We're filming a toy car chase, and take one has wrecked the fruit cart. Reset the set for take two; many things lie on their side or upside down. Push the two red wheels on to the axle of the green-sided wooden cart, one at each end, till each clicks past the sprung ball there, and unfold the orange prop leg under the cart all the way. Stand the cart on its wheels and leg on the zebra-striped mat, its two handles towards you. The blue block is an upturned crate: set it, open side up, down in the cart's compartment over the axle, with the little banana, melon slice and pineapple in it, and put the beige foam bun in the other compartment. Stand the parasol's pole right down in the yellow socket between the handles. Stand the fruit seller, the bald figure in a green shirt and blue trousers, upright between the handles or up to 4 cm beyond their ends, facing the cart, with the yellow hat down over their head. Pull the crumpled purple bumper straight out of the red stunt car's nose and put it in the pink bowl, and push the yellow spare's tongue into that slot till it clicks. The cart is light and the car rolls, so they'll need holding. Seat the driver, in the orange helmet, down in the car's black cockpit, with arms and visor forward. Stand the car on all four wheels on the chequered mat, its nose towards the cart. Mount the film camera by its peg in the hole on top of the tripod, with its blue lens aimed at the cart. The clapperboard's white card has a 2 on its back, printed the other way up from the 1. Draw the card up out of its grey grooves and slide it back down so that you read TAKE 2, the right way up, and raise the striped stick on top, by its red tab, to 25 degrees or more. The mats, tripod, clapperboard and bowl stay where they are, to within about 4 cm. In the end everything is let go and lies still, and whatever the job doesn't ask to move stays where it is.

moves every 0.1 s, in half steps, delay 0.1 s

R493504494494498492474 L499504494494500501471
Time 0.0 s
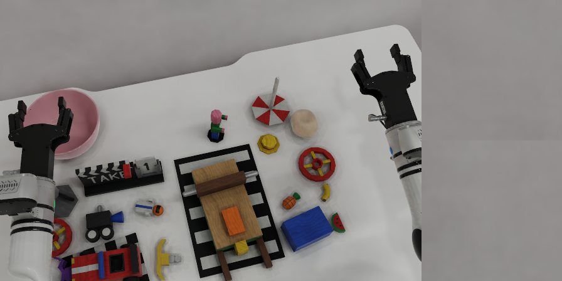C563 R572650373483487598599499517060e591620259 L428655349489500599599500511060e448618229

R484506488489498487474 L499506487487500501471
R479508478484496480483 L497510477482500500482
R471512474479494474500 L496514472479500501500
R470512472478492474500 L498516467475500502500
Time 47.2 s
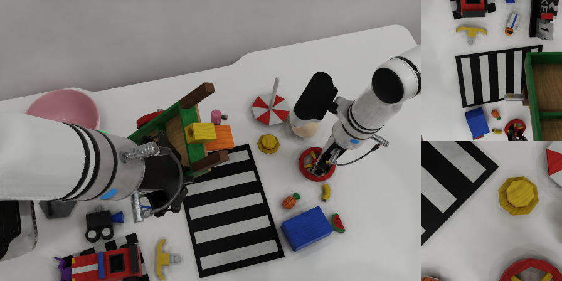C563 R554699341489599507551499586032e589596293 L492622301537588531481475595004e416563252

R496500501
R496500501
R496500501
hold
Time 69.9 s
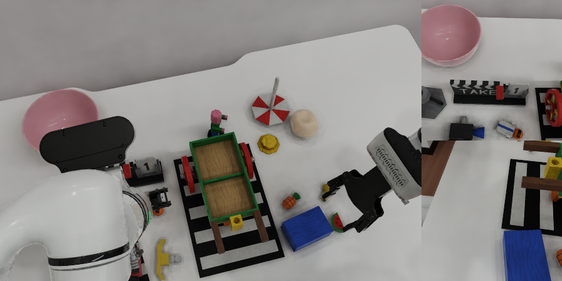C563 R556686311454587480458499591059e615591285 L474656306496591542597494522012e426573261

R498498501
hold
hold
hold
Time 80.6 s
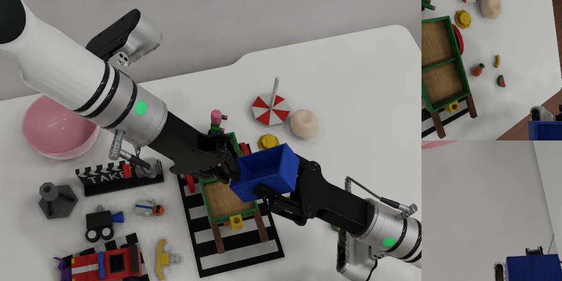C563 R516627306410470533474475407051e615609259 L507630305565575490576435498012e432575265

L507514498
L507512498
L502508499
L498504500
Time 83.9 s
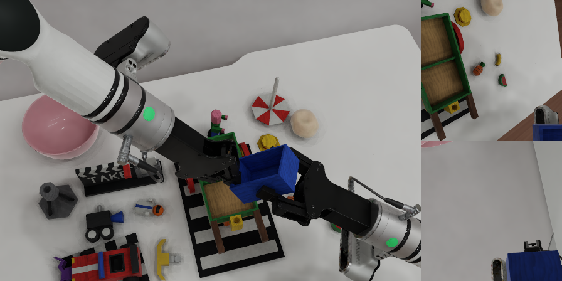C563 R519627305411470533474475407059e616609259 L508633304564576489576435497002e433576266

R547514483
R538510487
R532508487
R523506489
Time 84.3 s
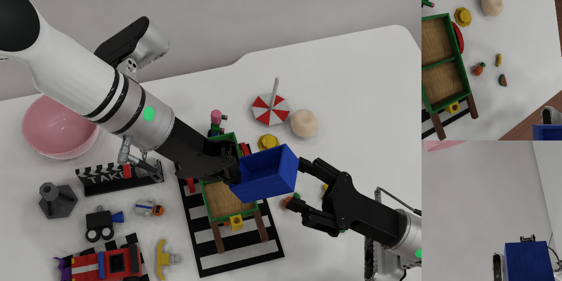C563 R527629302411470533474475407059e619608257 L508633304564576489576435497002e433576266

R519506490
R516504492
R516504492
R516504492
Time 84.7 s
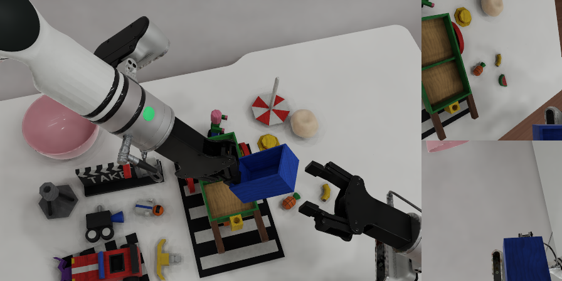C563 R531629301411470533474475407059e620607256 L508633304564576489576435497002e433576266

R516504494
R516504494
R510504494
R505506495
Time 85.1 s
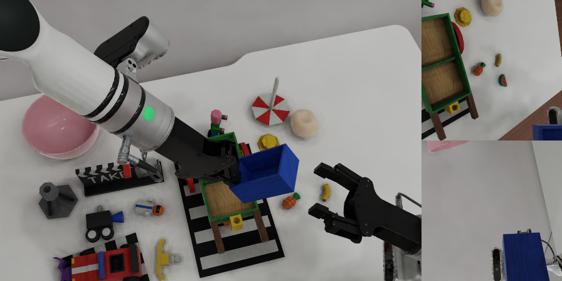C563 R534629301410470533474475407059e621606255 L508633304564576489576435497002e433576266

R501504496
R501504496
R499502496
R499502496
hold
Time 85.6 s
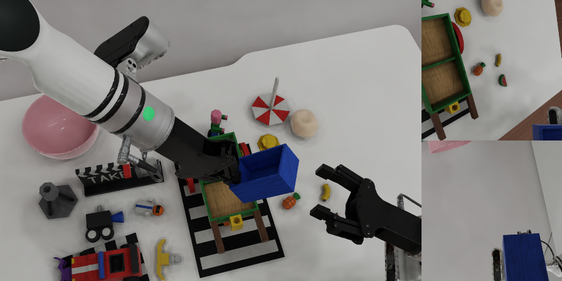C563 R534630300410470533474475407059e621606255 L508633304564576489576435497002e433576265

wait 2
L476510506502496507498
L452520511504492515498
L435528513505490522498
L433528513505490522498
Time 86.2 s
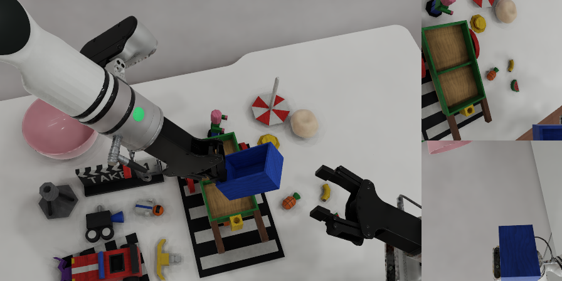C563 R534630300410471533474475407059e621606255 L500636306558581494582442499003e431574264

L433528513505490522498
L433530513505490522498
L433532514507490522498
L433532514507490522498
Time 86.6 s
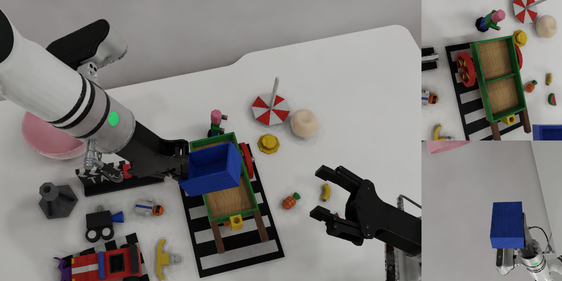C563 R534630300410470533474475407059e621606255 L489641309546589501589454503003e427573262

L446542520506486526498
L456550528509484529498
L494554534510488527498
L522556536510490527498
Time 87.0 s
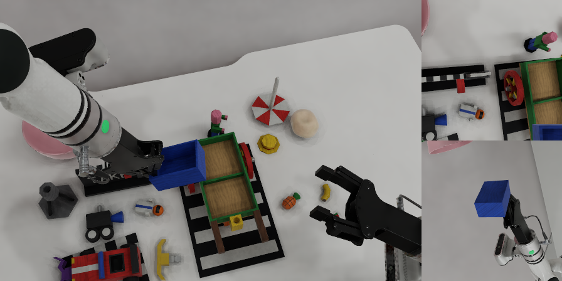C563 R534630300410471533474475407059e621606255 L477651316525596512595473513003e428572262

L530536522506496516498
L532534520505496514498
L532544528506490518498
L543542525506494516498
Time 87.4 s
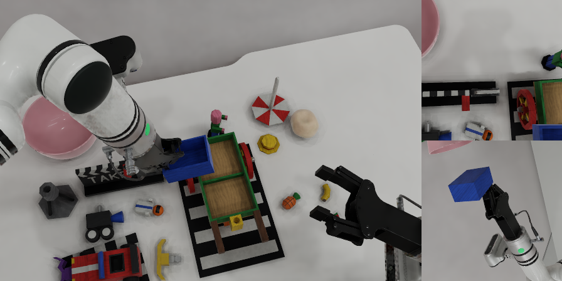C563 R534630300410471533474475407059e621606255 L482658321514598517597483518003e436574267

L537536524506496516498
L532534522507496514498
L531530518505496512498
L521526513503496511498
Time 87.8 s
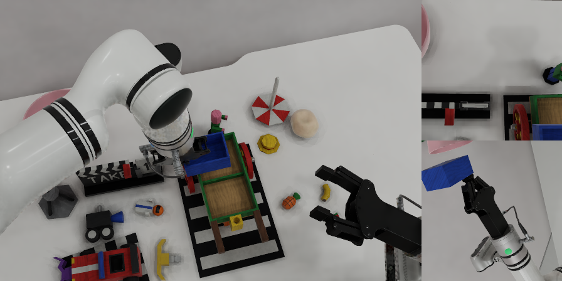C563 R534630300410471533474475407059e621606255 L489666327502597523597493522003e449577272

L516518510502498509498
L515514506501498504498
L513514507501498504498
L511514505503498505498
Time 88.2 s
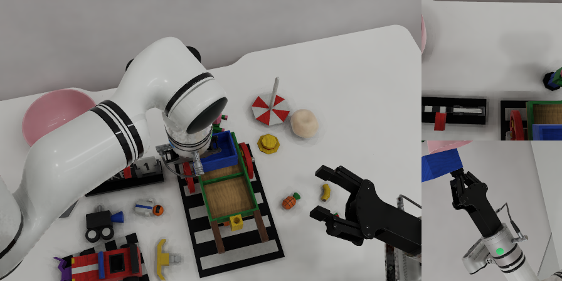C563 R534630300410471533474475407059e621606255 L492669329497597524597497524003e456578274

L511512505503498505498
L509510504
L509510506501498504498
L507508504
